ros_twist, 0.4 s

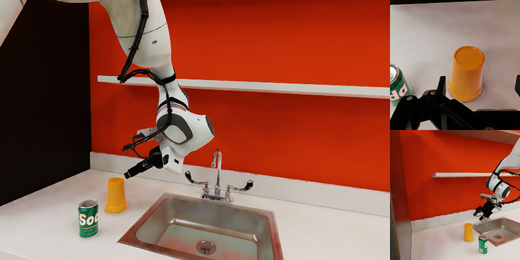R 552 51 161, 8 82 -56, 100 -9 1, 87. Camera -91 -347 437, 95 26 -15, 27 -96 5

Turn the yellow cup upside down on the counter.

twist: {linear: {x: -0.001, y: 0.000, z: -0.001}, angular: {x: 0.00, y: 0.00, z: 0.00}}
gripper: {position: 0.087}
